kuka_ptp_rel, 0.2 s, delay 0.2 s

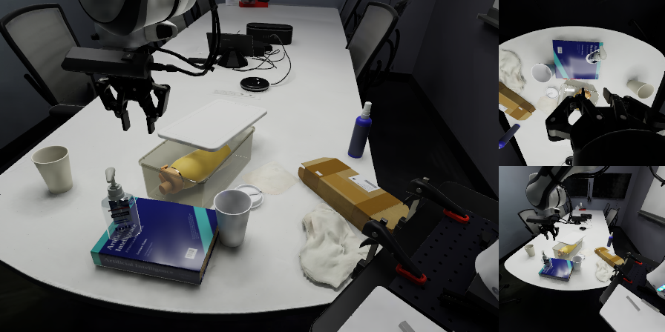R joints 32 40 -12 -88 6 129 72, 659 271 274, 3 -1 -100, 80 60 1, 50. Camera 79 543 610, 57 -59 -57, -70 -72 5

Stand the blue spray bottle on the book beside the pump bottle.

PTP_REL {A1 -1.16, A2 -1.82, A3 -0.81, A4 -2.43, A5 0.21, A6 0.62, A7 -0.58}
GRIP(56.2)
